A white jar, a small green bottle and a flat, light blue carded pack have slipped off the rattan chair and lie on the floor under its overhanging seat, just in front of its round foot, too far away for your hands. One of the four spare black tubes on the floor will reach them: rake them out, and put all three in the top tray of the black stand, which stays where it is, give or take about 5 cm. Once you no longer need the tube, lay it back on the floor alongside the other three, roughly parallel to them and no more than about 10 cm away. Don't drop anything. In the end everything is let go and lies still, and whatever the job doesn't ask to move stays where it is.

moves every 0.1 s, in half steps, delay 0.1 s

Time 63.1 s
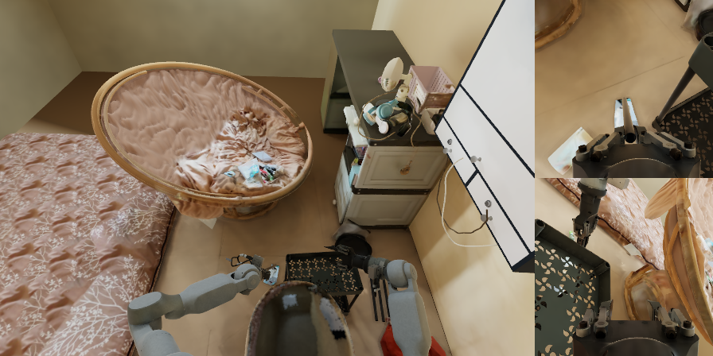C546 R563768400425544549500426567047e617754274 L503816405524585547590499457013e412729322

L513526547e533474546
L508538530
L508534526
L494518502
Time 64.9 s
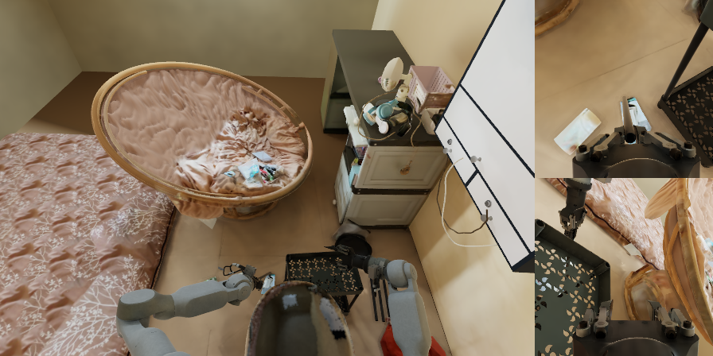C546 R563768400425544549500426567047e617754274 L494823394523585547590500457013e403720319

L518418531503506484490
L525392543506512472490
L521378551508518465490
L533372548508522457490
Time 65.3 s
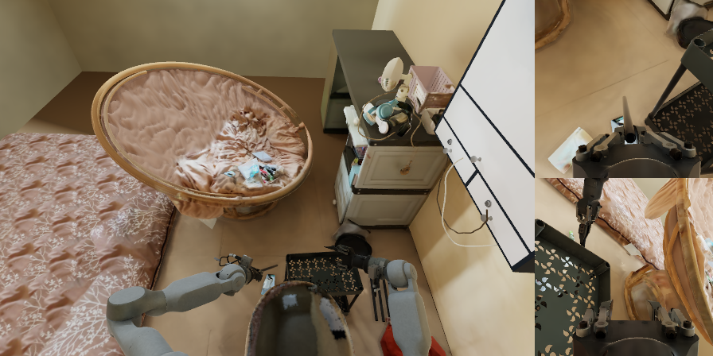C546 R563768400425544549500426567047e617754274 L500803400542579545584484449013e398714318

L525370555509522455490
L521374557510522457490
L520388539510520457490
L523400521509520455490
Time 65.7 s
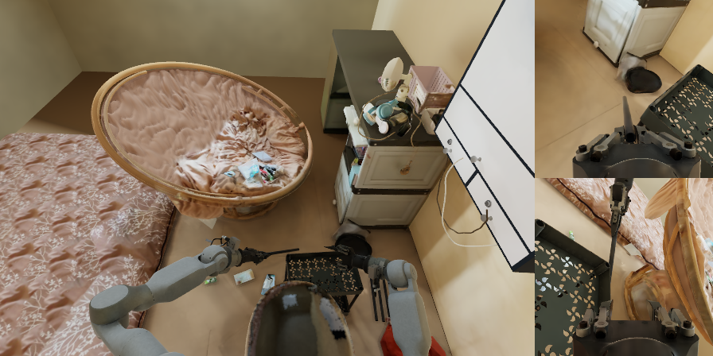C546 R563768400425544549500426567047e617754274 L509774407577552537561459432013e393709315

L527432484506522458490
L530452460506520458490
L523476455504516470490e501536480
L514490465503510480490e501532482
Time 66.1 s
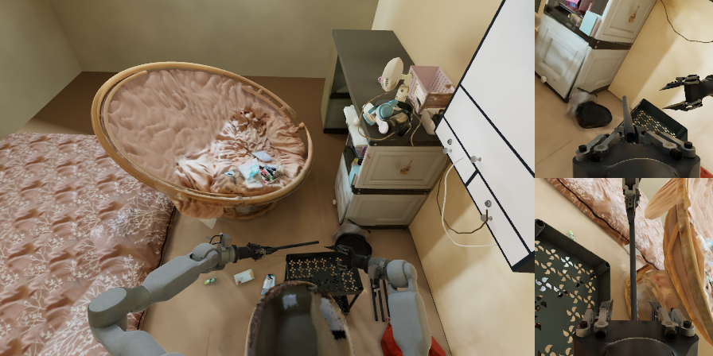C546 R563768400425544549500426567047e617754274 L514766400591531527540449423013e393710313

L509488487503504488490
L504498498
L500496504
L500496504
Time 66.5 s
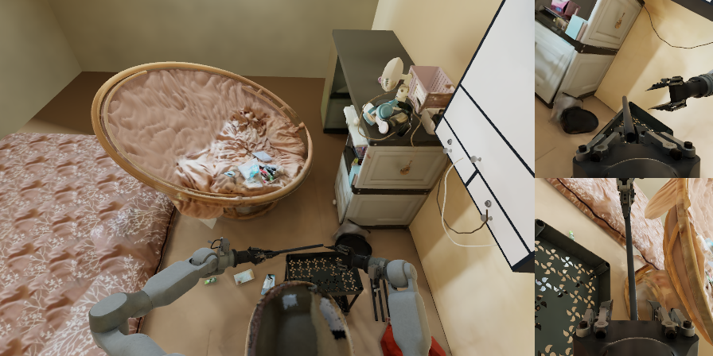C546 R563768400425544549500426567047e617754275 L515765398593526526536448422013e393713311

L500496504
L500496502
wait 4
R487504513500498498500
R474510528502498496500
R456520539502496494500
R444528543500496496500
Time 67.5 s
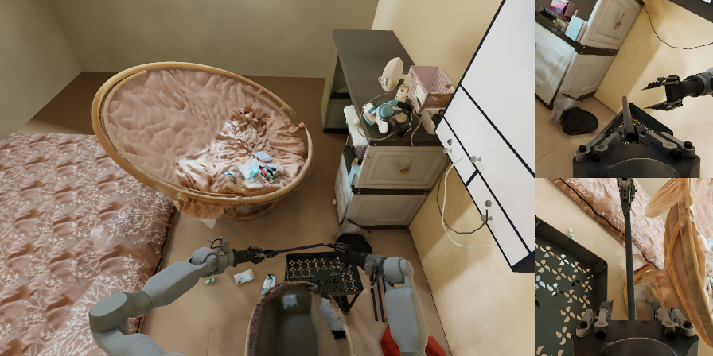C546 R557771407426546549496425566047e614755280 L515765398593525526536448422013e393713311

R450524535
R459524522
R479516511500498500460
R490504503500498500460
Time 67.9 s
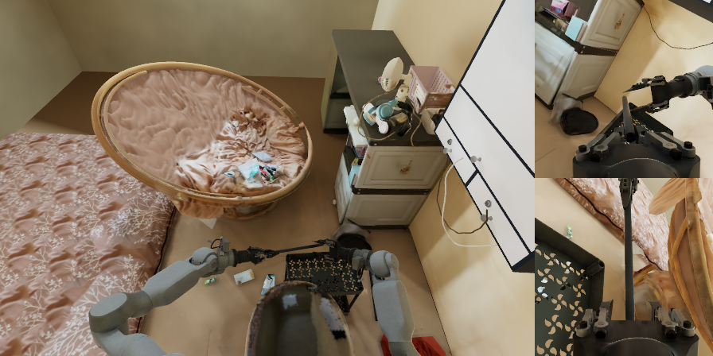C546 R551774410425546547496425566025e610756285 L515765398593525526536448422013e393713311

R498502502500500498465
R498500500500500498484
R498502500500500500488
R498502500500500500488
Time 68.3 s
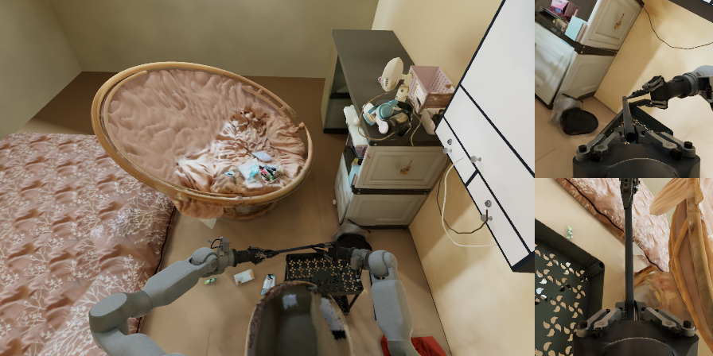C546 R551774411425546548496425566012e610756285 L515765398593525526536448422013e393713311

R500502500500500500488
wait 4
L502500500500500500540
L502500500500500500540
L500500500500500500540
L500500500500500500521
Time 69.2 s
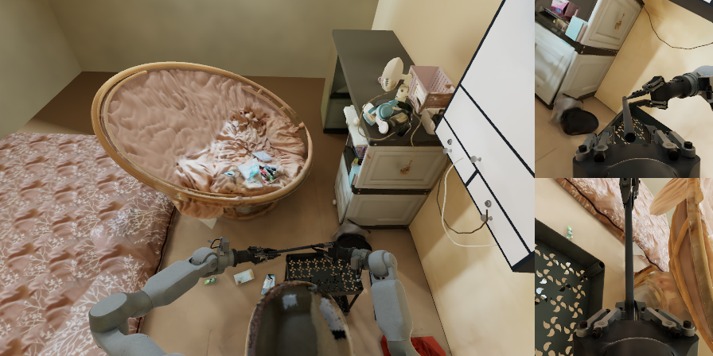C546 R551774411425546548496425566012e610756285 L515765398593526526536449422051e393713311

L502500500500500500508
hold
hold
hold
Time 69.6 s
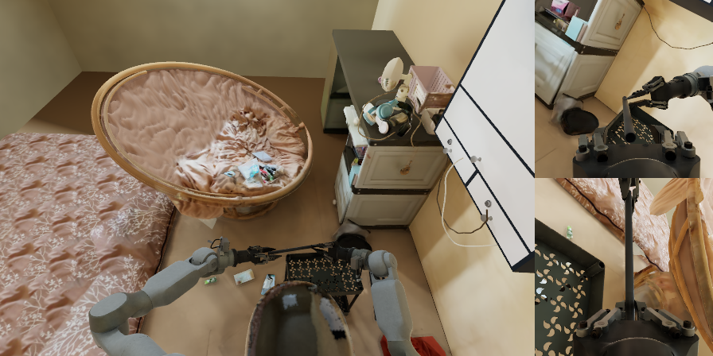C546 R551774411425546548496425566012e610756285 L515765398593526526536449422059e392713311

hold
L480496493
L457490486
R519500491496508502490 L429506486502500506500
R541500484492514506490 L419518485507500512500
R578498469489524513490 L424560496514500525500
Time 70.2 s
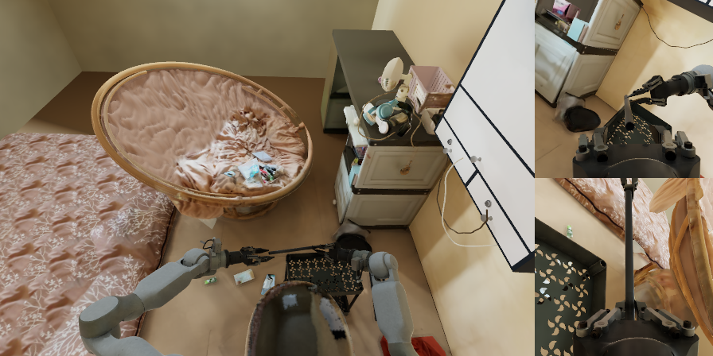C546 R554776409427547550500427569012e611756280 L503765396592528526537452420059e388710307

R606494460485534517490 L436592508518502535500e495508486
R625498451481540517490 L443604515518504537507e506518496
R629492450481542519490 L441606521520502537507
R631492450481544519490 L443608521522502539508
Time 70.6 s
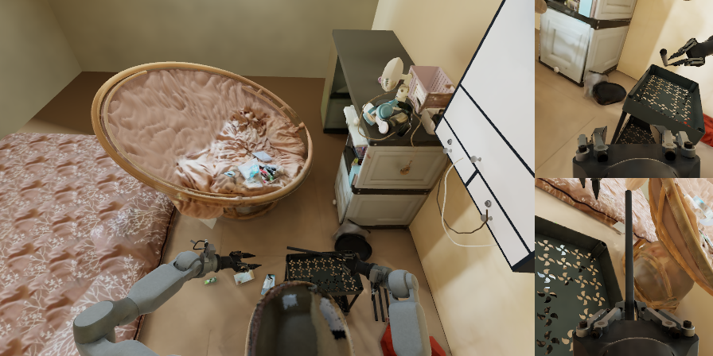C546 R577777399436546562529440574012e615756263 L491785399583548530545477414064e387711305

R633494450479544519490 L445612515520504541500
R629506450477546519490 L445610515520504541505
R627520450477550519490 L443608517522502541500e512530499
R612546455473554520490 L443610515522502539505e514536497
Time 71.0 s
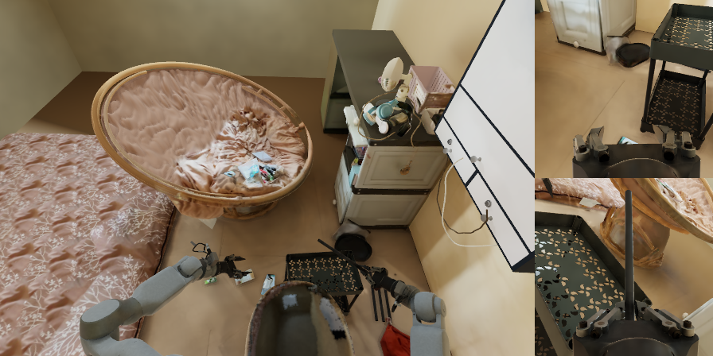C546 R608782387456552573565462566012e613756247 L478811403564566539545510411071e390714306

R598566460471556520490 L445608513520502539500
R574590468469554516490 L447610515518504537505
R560608472467554514490 L450614509516504533500
R535622482465552514490 L460618504512500525500e538558502
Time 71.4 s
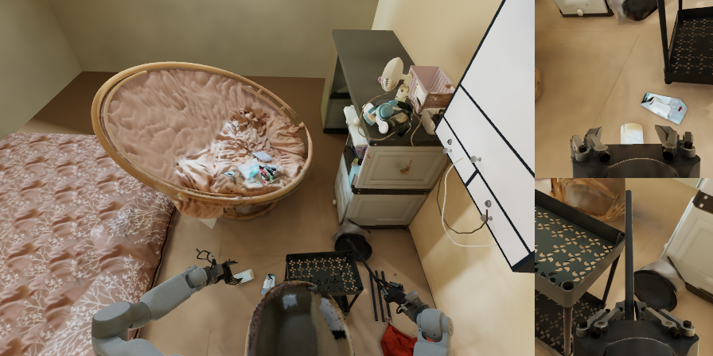C546 R623799381478564573588481543012e606759243 L470830406549573548538532413075e395722307

R519634489465550514490 L470618502507500516500e546568499
R506634494467546512490 L482590501502498506500
R504638492467546512490e319564625 L478564503
R498636500471544514490 L484530505
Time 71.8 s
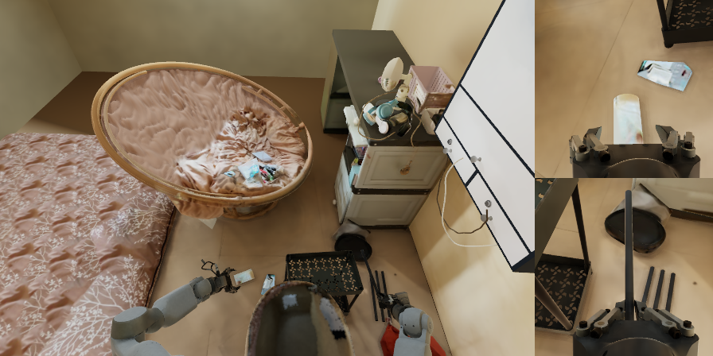C546 R630825378498581559598491515012e590766254 L467848406544575550536537414076e401731308

R490650501471548520490e331518660 L490512501
R470646506481532519490 L494504498
R484630507491518511490 L496504498
R494594502494508506490 L496502498
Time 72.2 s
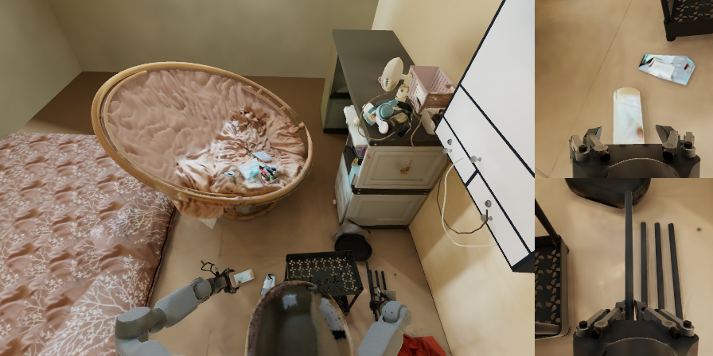C546 R631853379506589546600498492012e567769276 L466849407544575550536537414076e403732309

R488562507498504506490 L496502498
R498526508 L496502498
R498506504 L496502498
R502496506 L498502498
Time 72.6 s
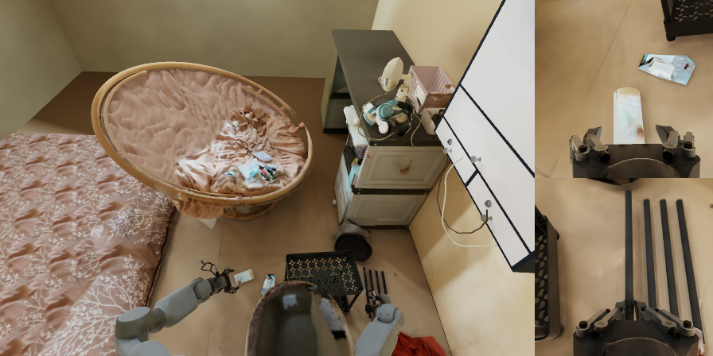C546 R629862379505589545600500490012e567769280 L466849406543575550536537414076e403732309

R500494506
R500494506
R500496506
R500498504
hold
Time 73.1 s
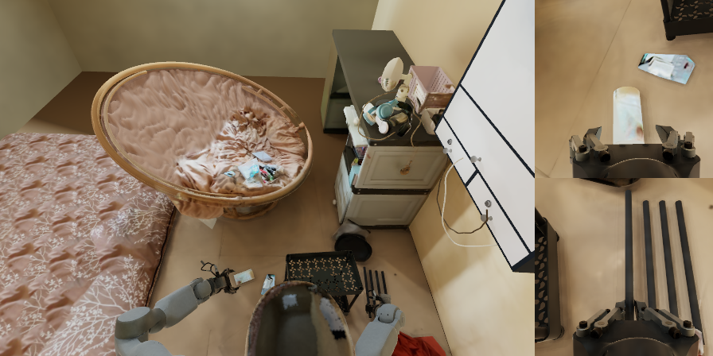C546 R629861379504589545600500490012e568769280 L466850406543575550536537414076e404733309

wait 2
L509512510
L517524517
L527534522
L526536529
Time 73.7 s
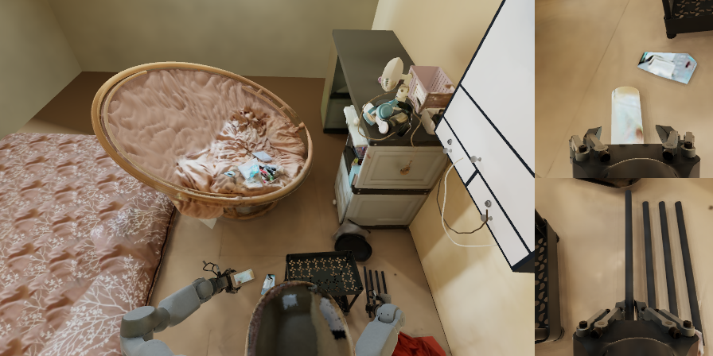C546 R629861379504589545599500490012e568769280 L470855409544575550536536414076e410736312

R500514500 L520536531
R500528498 L518534533
R498534494 L512530527
R498532496e518500495 L509524523
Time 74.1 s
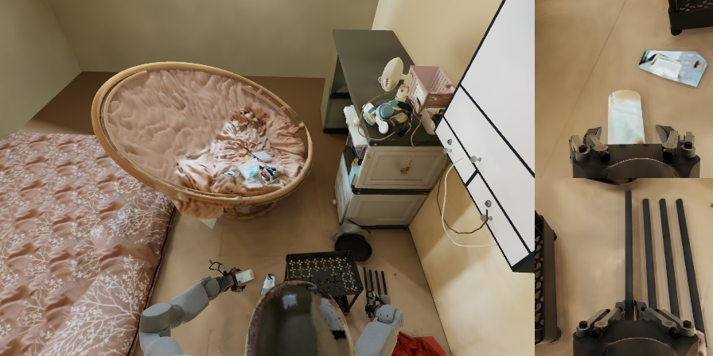C546 R630865379505589546600500490012e569768281 L474862413544575550536536414076e418740315

R500518498500500500521e516502493 L503512516500498502460
R500508494498498498521 L503502510500500502460
R498504494498498500517 L502496506502500500460
R498504496498500500505 L504496504502500498460
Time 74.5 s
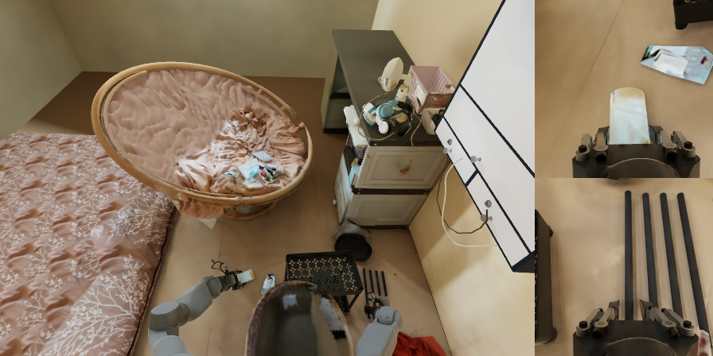C546 R630867380504589546599500490032e570768280 L474864415542576550536537414052e422742317

R498504496 L506496504500500498460
R496502496 L504498504500500500460
R496502498 L504496504
L502496504
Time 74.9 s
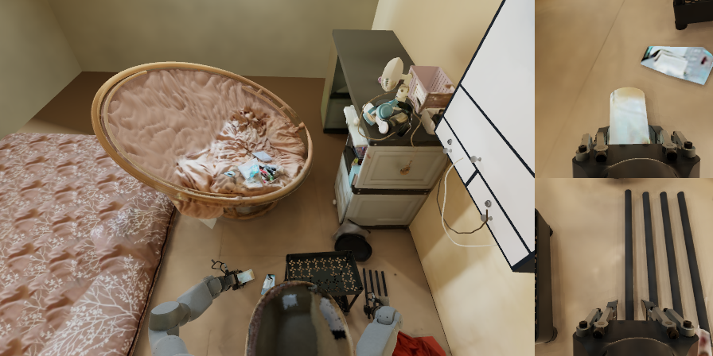C546 R630867379505589546599500489032e570768280 L474864415542575550536537414052e422742317

hold
hold
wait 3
R499484490 L498476498
R499468482 L498454496
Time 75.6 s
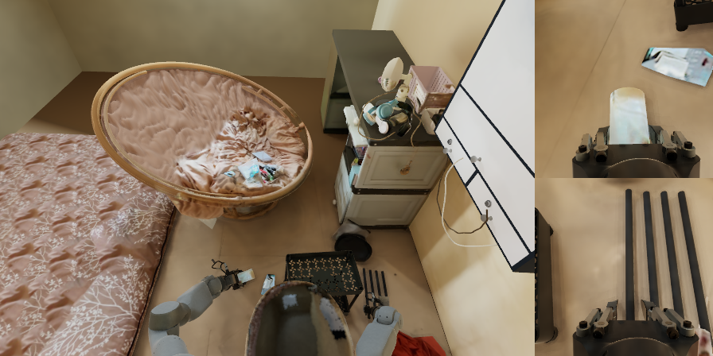C546 R629867378504589545599501489032e569769278 L474862415542576550536537414052e419740316

R502436472504500500500 L506412496
R502412464508500498500 L519382491500504496490
R512394459514500495500 L546362491502510492490
R512384459520500497500e487504409 L561360488501512490490e444460475
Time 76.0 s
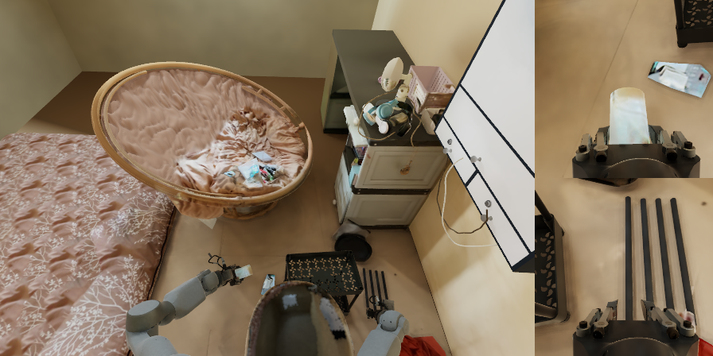C546 R629849369504586550599501490032e566770265 L475838414544575548534536413052e405730313

R514390463522500497500e497500410 L577364481499516490490e461472478
R512400465520500495500 L579368483499516490490
R509424479514500497500 L579370485499516490490
R507448486510500499500 L575368488499516490490
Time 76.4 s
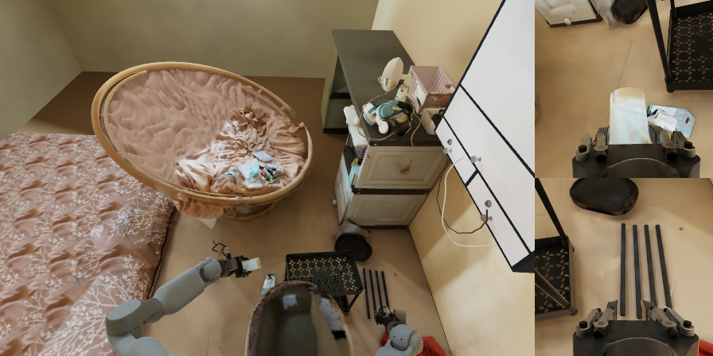C546 R631833363506581559599500490032e564770253 L488815411553573543527533410052e399724311

R504472496506500500500 L571370486499516490490
R504490498 L571370486499514490490e496488504
R500494502e513498485 L579376485500514492490e507496512
R498496502e515498483 L589380483500516492490
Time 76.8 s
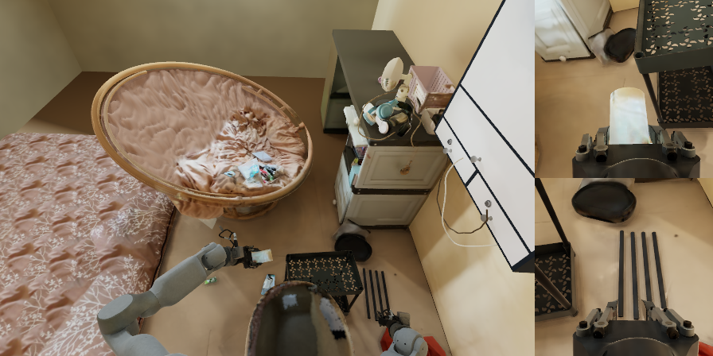C546 R631830362506579560599500490032e565770250 L502790408561571536520530407052e398719315

R502496502 L609398478498518494490
R500494504 L617414477498516498490
R500496504 L632444470498516500490
R502498502 L636466468496514504490e582520561
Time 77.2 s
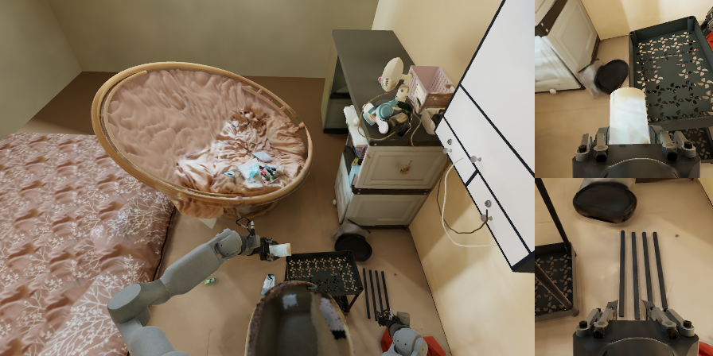C546 R631830362506579560600500490032e566770248 L525772404566570528509529405052e407719324

Re511498489 L638496466494512508490e596524560
Re509498489 L639504474496510506490
L635518474496510508490
L633524472497508510490
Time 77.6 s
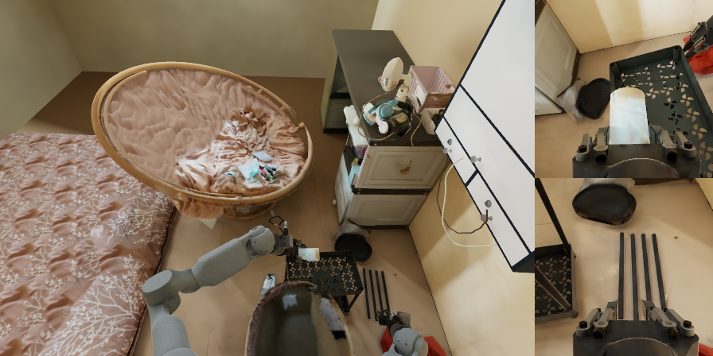C546 R631830362506579561599500490032e567770248 L558773396563575519499525403052e430722337

L611536477496506508490
L589550483496506508490
L548572495498502506490
L526578496
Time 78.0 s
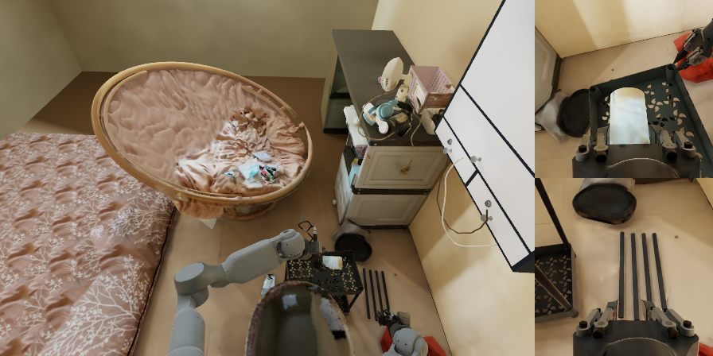C546 R631830362506579561599500490032e567770248 L574780393561578516494525403052e445724341

L502578498
L502562494e512510495
L502532498e506500502
L498512498
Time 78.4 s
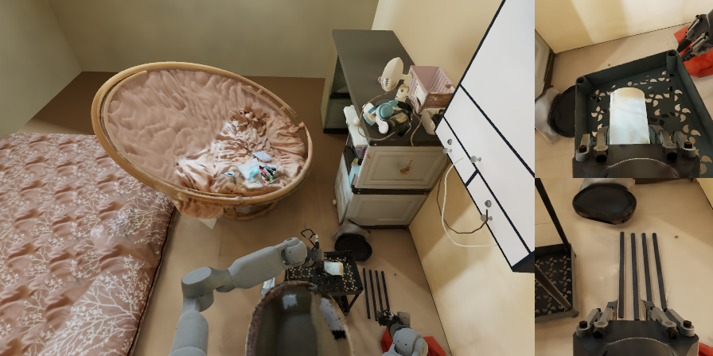C546 R631830362506579561599500490032e567770248 L574793393560578516495524403052e448727340

hold
hold
L504500498
L504500498
hold
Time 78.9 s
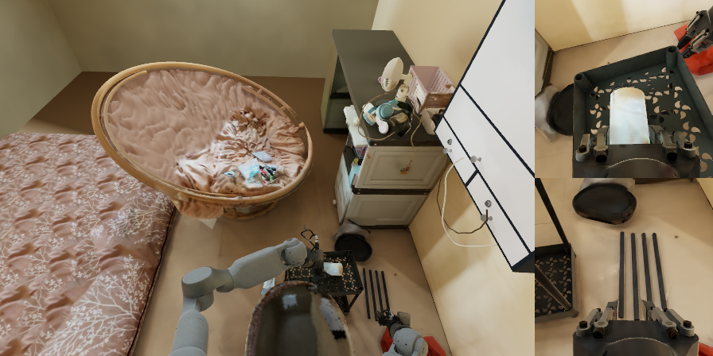C546 R631830362506579561599500490032e567770248 L575793393560578516495524403052e448727340

hold
hold
L500500500498502500514
L500500500498502500514
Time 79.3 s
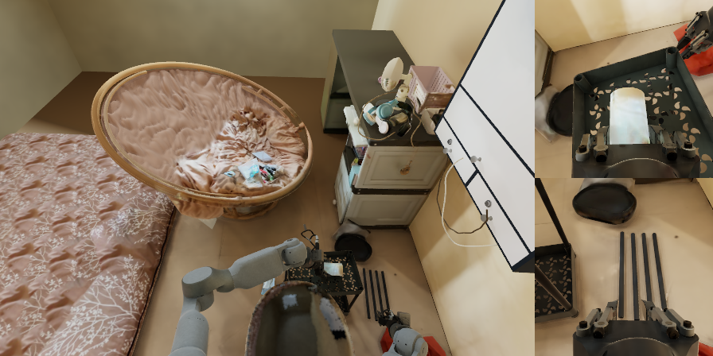C546 R631830362506579561599500490032e567770248 L575793392560578515494523403052e448727340

L498500502500500502512
hold
hold
hold
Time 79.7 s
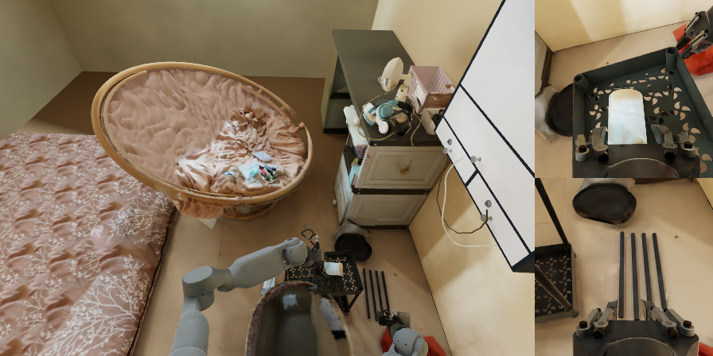C546 R631830362506579561599500490032e567770248 L575793393560579515494523403064e447725341

hold
L496480498
L492460496
L472430500500500498500
L454412501500500496500
L422420509502500492500
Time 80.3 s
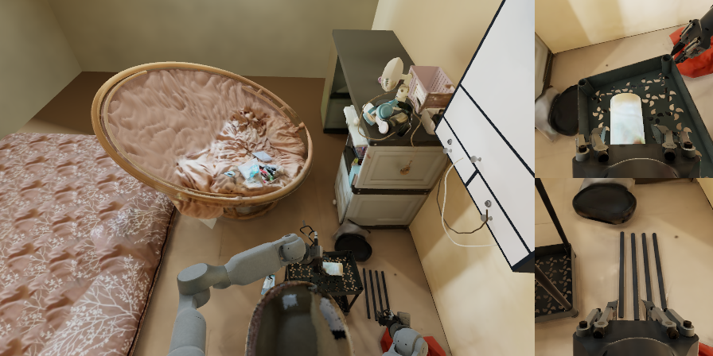C546 R631830362506579561599500490032e567770248 L567779392561578515494523403064e437721340

L400438506501502488500
L378458511499502488500
L378462509499502488500e391474454
L374482509497494488500
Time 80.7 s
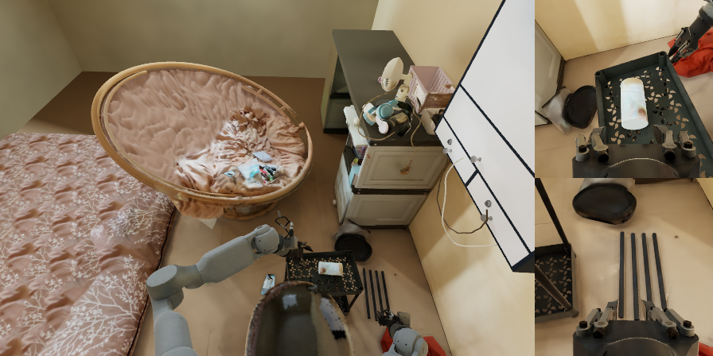C546 R631830362506579561599500490032e567770248 L546771394567573513494523403064e420718334

L374496511497488488500
L390536508493474490500
L406566508490460493500
L434600496486450495506
